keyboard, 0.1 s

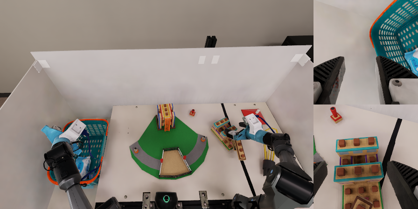R 414 777 456, -31 67 68, 92 2 40, 88. L -412 623 339, -47 61 63, 60 75 -28, 43. Camera 905, -1 78 63, 100 1 0

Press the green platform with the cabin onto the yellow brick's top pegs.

R> a1 r1 w2 i1 q1
